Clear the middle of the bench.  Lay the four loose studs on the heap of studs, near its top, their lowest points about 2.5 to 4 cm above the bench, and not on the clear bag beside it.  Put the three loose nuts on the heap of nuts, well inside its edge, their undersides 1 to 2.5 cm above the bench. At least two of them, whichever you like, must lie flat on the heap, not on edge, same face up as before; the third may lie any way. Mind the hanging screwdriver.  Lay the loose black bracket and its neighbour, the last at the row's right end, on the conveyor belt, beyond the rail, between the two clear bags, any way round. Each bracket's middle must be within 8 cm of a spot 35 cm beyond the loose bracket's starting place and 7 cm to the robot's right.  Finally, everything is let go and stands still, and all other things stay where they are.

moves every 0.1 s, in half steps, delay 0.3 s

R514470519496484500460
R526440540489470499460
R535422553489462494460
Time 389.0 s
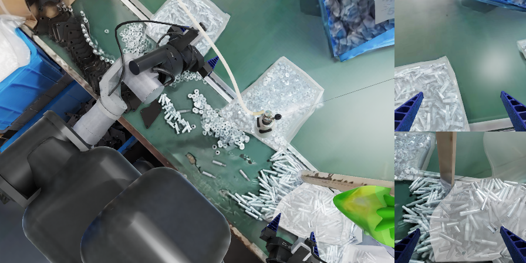C586 R568766202539559570586503450104e516679109 L507765334564558551561502421103e416731253

R531426551490462497460
R519458528494478499460
R507488508498494499476
R497502496500502500491
hold
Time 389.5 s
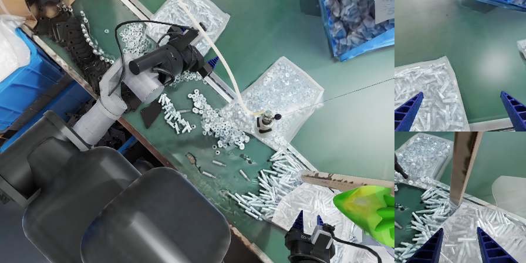C586 R575751213520565573597498475029e541661114 L507765334564558551561502421103e416731253

hold
hold
hold
R500502500e504500502
R501508503498498499500e505506503
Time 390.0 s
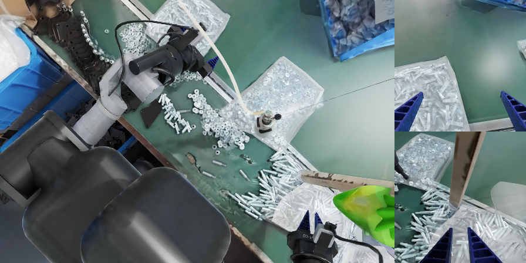C586 R574752212521565573596498474021e543660115 L507765334564558551561502421103e416731253

R504516505e505518503
R503522506496498498500e505530503
R499530511494496499500e507538504
R492536518494492499500e513544509
R486542526491488500500e516550516
R474548531490484501500e521554521
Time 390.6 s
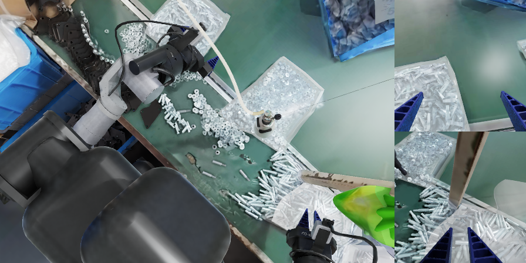C586 R574756213519567572597496477021e545665116 L507765334564558551561502421103e416731253

R463548542492480502500e524556527
R451550544490474501500e529556534
R439546549490468501500e531552542
R430542548489462503500e535548549
R428538545489458503500e538542555
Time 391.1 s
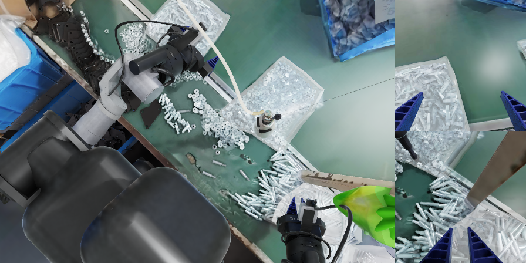C586 R566768222507573567600495495021e550677122 L507765334564558551561502421103e416731253

R428534540490456501500e539536558
R428530531491454500500e536528559
R435524523489456499500e534522558
R445520513489460499500e531514556
R454514509492464498500e526508548
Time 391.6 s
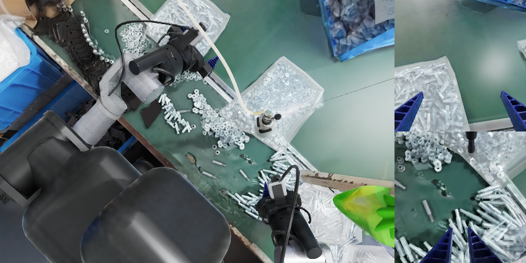C586 R546778232480579557594498535021e559687135 L507765334564558551561502421103e416731253

R467514502493470496500e521504541
R477510501495478497500e515502531
R488506500496488498500e508502518
Re503502506
hold
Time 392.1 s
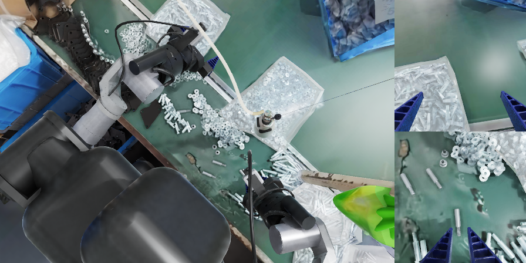C586 R534782233466584543578500562021e565690146 L507765334564558551561502421103e416731253

hold
hold
hold
hold
hold
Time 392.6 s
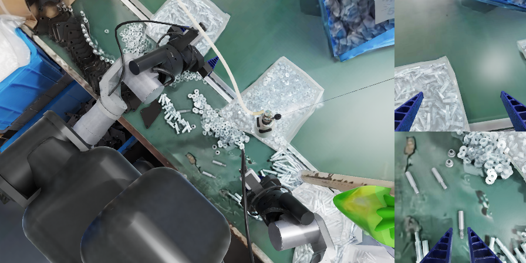C586 R534782234465584542577500564021e566690148 L507765334564558551561502421103e416731253

R499512502
R497524505
R496528507500498500500
R497528505
R497526505
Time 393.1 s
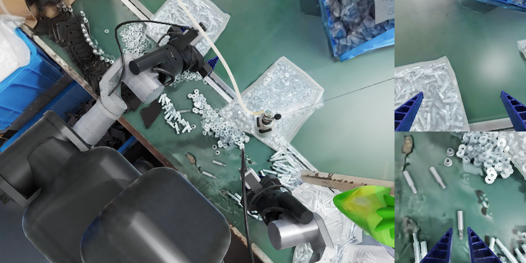C586 R534784234465584542577500564021e565692149 L507765334564558551561502421103e416731253

R498524504
R499518502
R498514499
R498510499
R499506497500498500479
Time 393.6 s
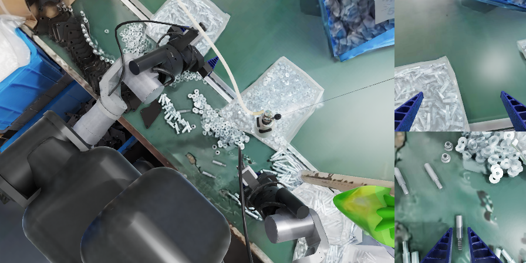C586 R533790236465584541577500564021e564696151 L507765334564558551561502421103e416731253

R499504497500498500479
R498500499502500501492
R500500500502500501494
R499500497499500502494
R501502498498500499494
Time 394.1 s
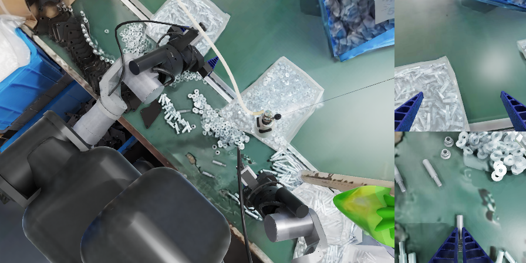C586 R533792236465584542576499565008e564697151 L507765334564558551561502421103e416731253

R500488500
R500476500
R519460499498516499494
R535452499496532498494
R520470497498520499494
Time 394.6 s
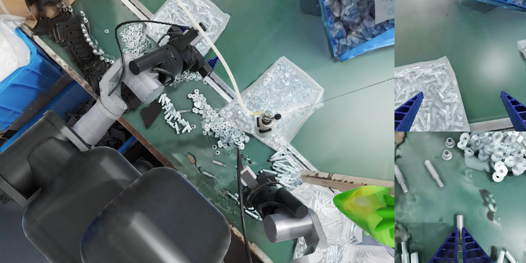C586 R533790235465584541576500565008e564696151 L507765334564558551561502421103e416731253

R501490498
hold
hold
hold
hold
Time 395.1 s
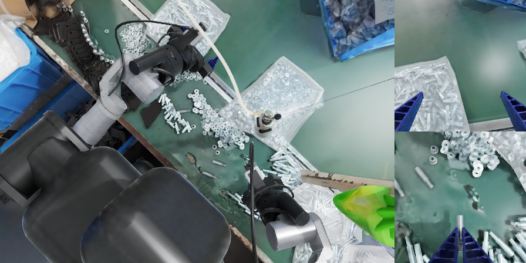C586 R537784235472585544584500554008e565692147 L507765334564558551561502421103e416731253

R507498499500504500494e503496499
R530496496496514500494e506484497
R556492490492526498494e514472496
R579484489493534496494e517460494
R589478487494538494494e516452493
R589474487494542494494e516452493
R582472488497538496494e511456492
R564476492499528497494e508464493
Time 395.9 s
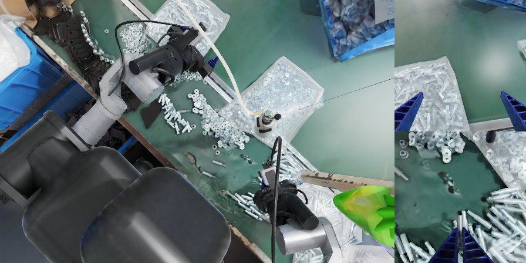C586 R550781232482588545594502534008e567686146 L507765334564558551561502421103e416731253

R541484495499518497494e505478498
R516492500501506498494e502490501
hold
hold
hold
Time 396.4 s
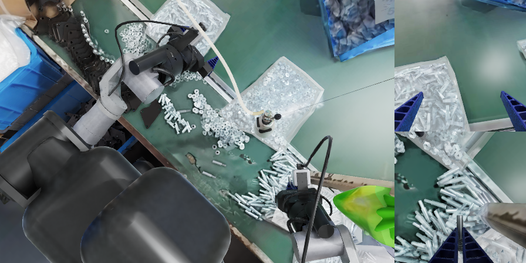C586 R566776230496589546600500508008e569677144 L507765334564558551561502421103e416731253

hold
R500512500
R500524500
R498530499
R498528499
R499518497
R499512497
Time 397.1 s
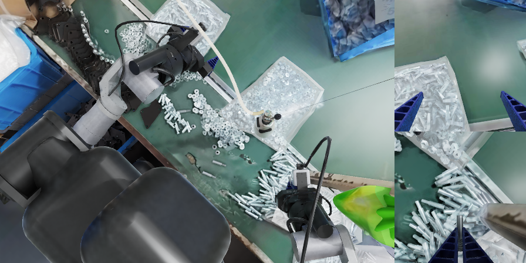C586 R566779230497589546600500508008e569678145 L507765334564558551561502421103e416731253

R498510499
R498508499499498502514
R498504499499498502506
hold
hold
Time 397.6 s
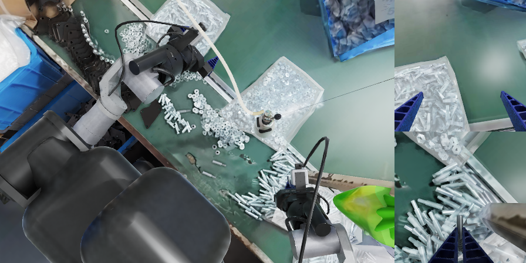C586 R566782230496589546600500508009e569681145 L507765334564558551561502421103e416731253

hold
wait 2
R500488500
R500476500
R486462501500484500506
R469454503502468501506
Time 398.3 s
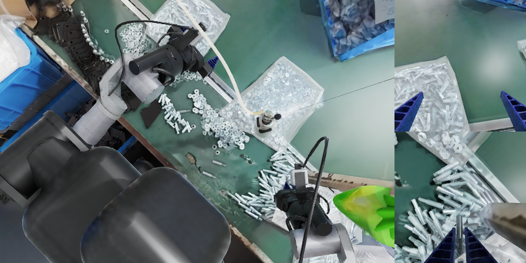C586 R566782230495589545600500509014e569680146 L507765334564558551561502421103e416731253

R480470503503480499505
R495490502
hold
hold
R502502496
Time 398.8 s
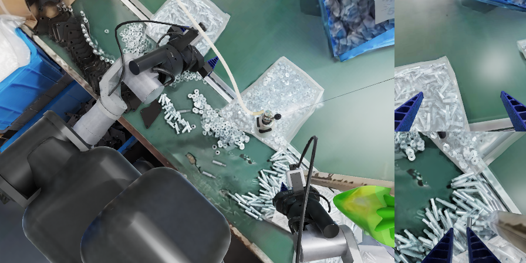C586 R562774230489588546598500522019e570675145 L507765334564558551561502421103e416731253

R502502496
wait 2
R493504501499496502500e499504502
R473514503499486502500e499518506
R446524507497474501500e497536514
R422532509496462503500e494552519
R399536513498454504500e488566525
R389534514502448505500e483572527
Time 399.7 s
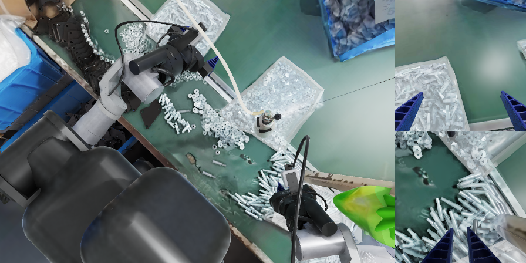C586 R558776230486589544596501529019e570678146 L507765334564558551561502421103e416731253

R380528514503444506500e476574530
R380522514506444506500e473572533
R383514513508446507500e468568533
R393508507508450507500e467560530
R411502508509458505500e469548527
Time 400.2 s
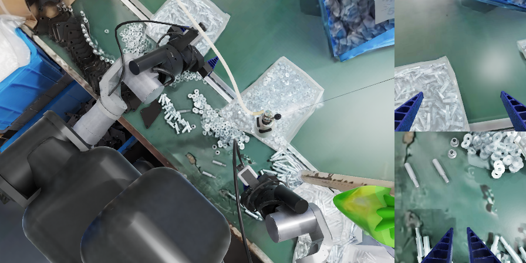C586 R531785233465588532571503570019e566694153 L507765334564558551561502421103e416731253

R434500507507470504500e477536521
R460498506504482505500e484522512
R486500504502494501500e493508505
R498500504
hold
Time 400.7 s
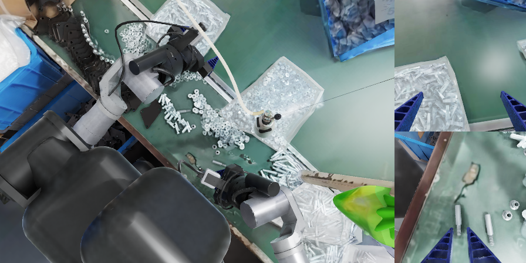C586 R507786234450584521539500592019e559707160 L507765334564558551561502421103e416731253

hold
hold
R494510503
R489520503
R488524500
R490520501e505498512
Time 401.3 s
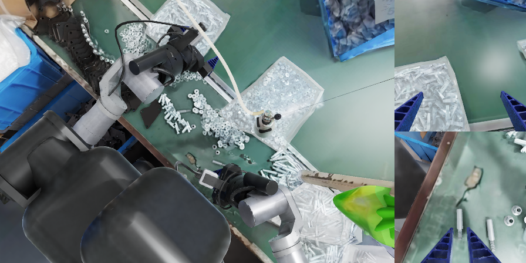C586 R507787235450584521539500592019e558708160 L507765334564558551561502421103e416731253

R496516500e514490512
R504512500
R504508497500500500481
R502502501500500500481
R501500498499500502492
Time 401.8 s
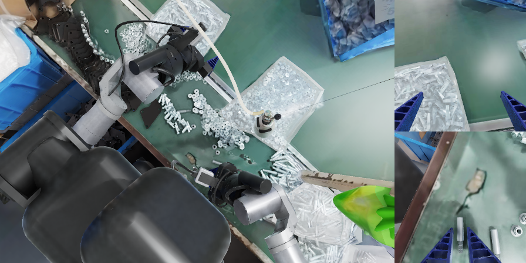C586 R504791235450584521539500592019e558709162 L507765334564558551561502421103e416731253

R501500498499500502494
R504500502500500500494
R504500502501500498494
R502488501
R500476500
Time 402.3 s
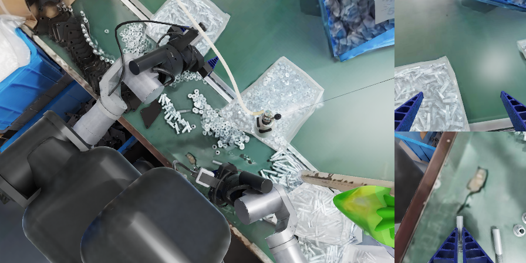C586 R504792235449584521539500592008e558708162 L507765334564558551561502421103e416731253

R519462499498516499494
R533454498498532499494e519466465
R523472496501520498494e514476475
R503490499
hold
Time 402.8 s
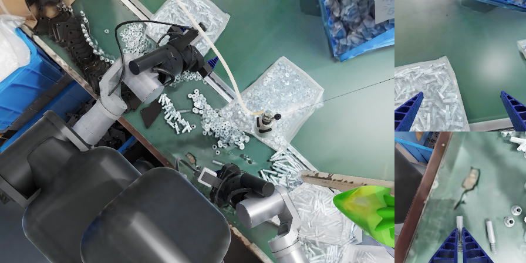C586 R508785235453585526550501587008e560706160 L507765334564558551561502421103e416731253

hold
hold
R521502495497510501494e507490492
R577502488493532501494e522458473
R649498477489558499494e533420452
R703484472489574494494e536392442
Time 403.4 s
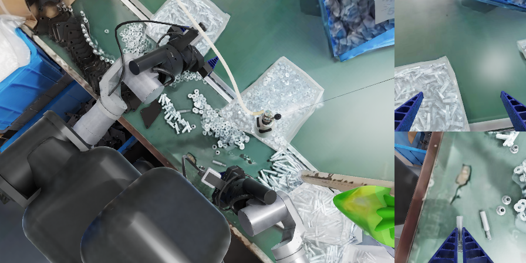C586 R510784235454584528553501585008e563699156 L507765334564558551561502421103e416731253

R718464474496576491494e527384446
R695452477501566489494e515396456
R630460485504544493494e506430473
R553480495502516496494e501470489
R510496499
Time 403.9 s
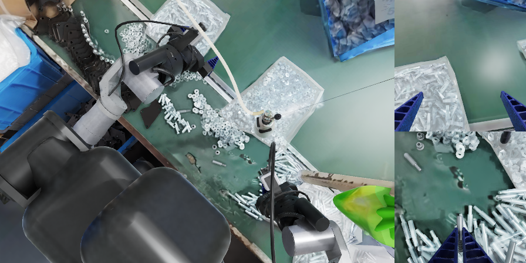C586 R556778228480587544592502538008e569681146 L507765334564558551561502421103e416731253

hold
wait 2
R501512503
R500522504500498500494
R499528502500496500494
R500526500500496500494
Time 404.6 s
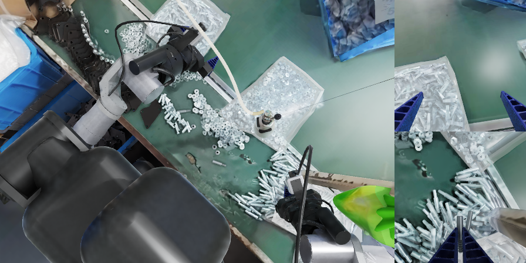C586 R563776227484587546595500532008e569674143 L507765334564558551561502421103e416731253

R500516500
R498510499
R498510499
R498508499500498500514
R499504497500498500506
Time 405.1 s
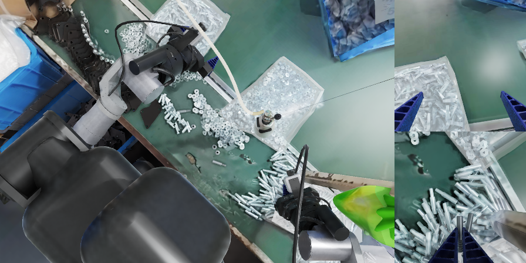C586 R563781228484587546594500534008e569678144 L507765334564558551561502421103e416731253

hold
hold
hold
hold
hold
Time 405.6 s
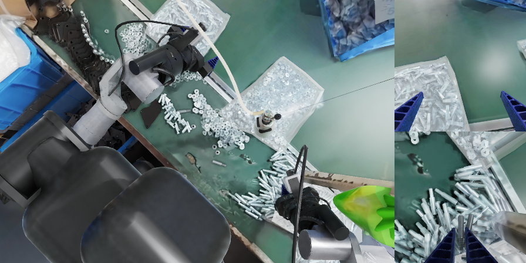C586 R563781228483587546594500535014e569678145 L507765334564558551561502421103e416731253

R498490499
R500478500
R484460507502486501506
R470450513502470501506
R480468512502478501500
R498488508503494499500
hold
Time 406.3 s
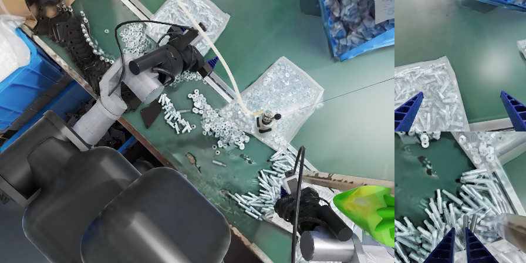C586 R559775228477587544590501545018e569676144 L507765334564558551561502421103e416731253

hold
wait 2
R492506502500496500500e500508504
R465518513499482502500e500532516
R429534525498466504500e500560534
R405538539501454503500e494580549
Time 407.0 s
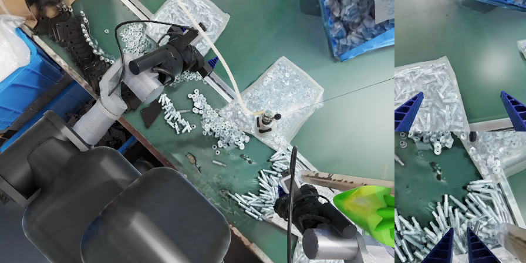C586 R559774229476587544588500547019e570676146 L507765334564558551561502421103e416731253

R387540543503446504500e487590561
R379534545504444505500e478590570
R380526544504444505500e471584573
R391518536505450503500e467570569
R416508529505460503500e472552555
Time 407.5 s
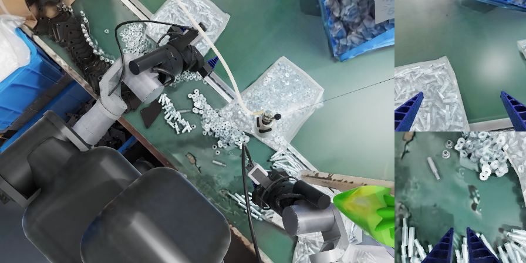C586 R533784238458586530560502580019e567693157 L507765334564558551561502421103e416731253

R447504517504476502500e481530535
R481500510503492499500e492512514
hold
hold
hold
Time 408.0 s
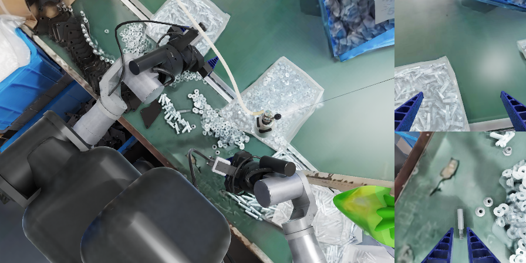C586 R515786243449584519534500594019e562706169 L507765334564558551561502421103e416731253

hold
R495510502
R491522504
R489526503
R491520500e506492517
R496514500e514484517
R504512497
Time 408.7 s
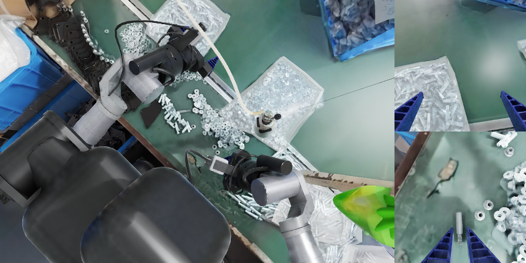C586 R514789244449584519534500594019e561707170 L507765334564558551561502421103e416731253

R503508499498498499482
R501502498500498500482
R499498502500500500492
R500500500500500500494
R500500500500500500494
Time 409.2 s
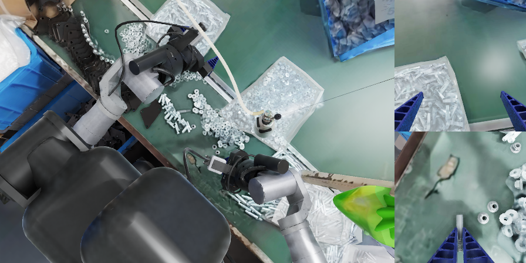C586 R513792244449584518533500594008e562706172 L507765334564558551561502421103e416731253

R500500500500500500494
R500488500
R500476500
R518462496497514496494e525466488
R533454491495530493494e530458475
R523470492497518494494
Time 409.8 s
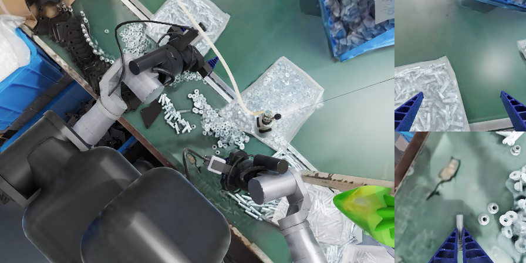C586 R512790244449584518533500594008e563705172 L507765334564558551561502421103e416731253

R503488499
hold
hold
hold
R513500498498506499494e503496495
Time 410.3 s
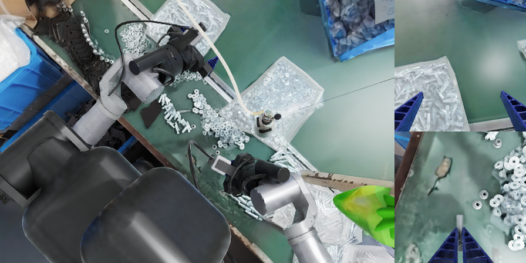C586 R517784243454586522545501589008e567699168 L507765334564558551561502421103e416731253

R546500487493520496494e507482479
R588498473489538491494e516466459
R618494460486550488494e517452443
R633486450488556484494e516442438
R630478446488556484494e513436439
R614476446490550485494e507440449
R593476455493540487494e504450459
